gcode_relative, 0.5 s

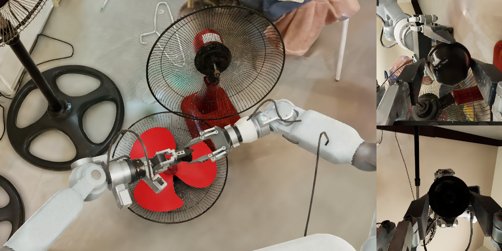R 447 22 396, -14 99 -9, -98 -15 -9, 46. L 447 27 398, 16 -93 -34, 3 35 -94, 51. Camera 81 118 1433, 40 -10 -91, -25 -97 0

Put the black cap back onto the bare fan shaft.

T1 G91 G1 X0.0 Y0.0 Z-0.1 A0.0 B0.0 C0.0 S0.0
T2 G91 G1 X-0.3 Y0.3 Z-0.5 A-0.2 B-0.1 C0.1 S0.7
